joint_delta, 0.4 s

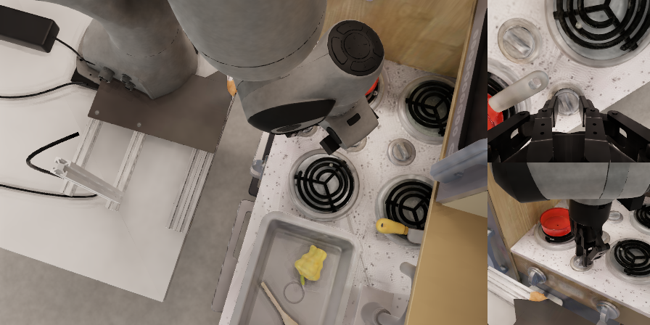R joints -60 16 38 -165 -58 169 25, 292 -22 101, -5 3 -100, -58 -82 0, 27. Camera 261 -302 909, -7 21 -98, 95 31 0

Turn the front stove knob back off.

R486508516504500488443499
